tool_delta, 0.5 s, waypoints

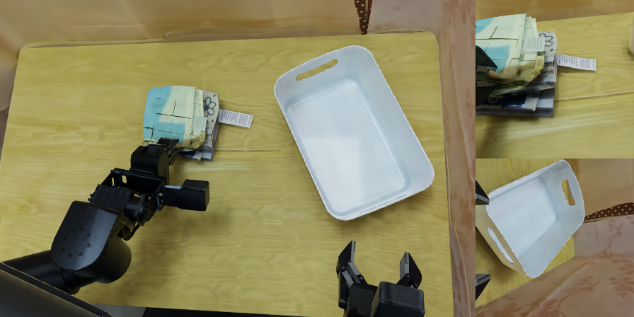R 114 673 5, 18 58 80, 97 1 -23, 72. L -258 797 224, 14 73 67, -15 69 -71, 10. Camera 871, -14 96 23, 99 15 0

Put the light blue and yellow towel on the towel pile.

R500501501500500500501 L502487471500500500526
